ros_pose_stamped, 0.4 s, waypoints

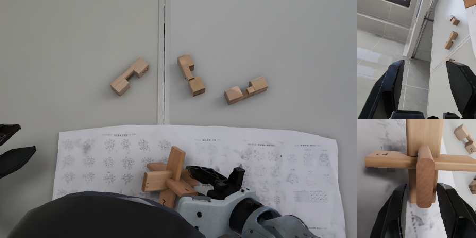R 242 -15 26, 45 69 -56, 81 -6 58, 28. L 230 201 139, 60 -80 -1, -23 -16 -96, 45. Camera 72 -23 737, 34 5 -94, 16 -99 0
right_pose: {position: {x: 0.2418, y: -0.0150, z: 0.0259}, orientation: {x: -0.560, y: -0.682, z: -0.467, w: 0.050}}
right_gripper: {position: 0.0278}
left_pose: {position: {x: 0.2303, y: 0.2014, z: 0.1392}, orientation: {x: -0.317, y: 0.637, z: -0.691, w: 0.129}}
left_gripper: {position: 0.0452}

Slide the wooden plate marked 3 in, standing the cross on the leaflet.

right_pose: {position: {x: 0.2353, y: -0.0260, z: 0.0327}, orientation: {x: -0.561, y: -0.683, z: -0.466, w: 0.049}}
right_gripper: {position: 0.0428}
left_pose: {position: {x: 0.2303, y: 0.2015, z: 0.1392}, orientation: {x: -0.317, y: 0.637, z: -0.691, w: 0.129}}
left_gripper: {position: 0.0457}
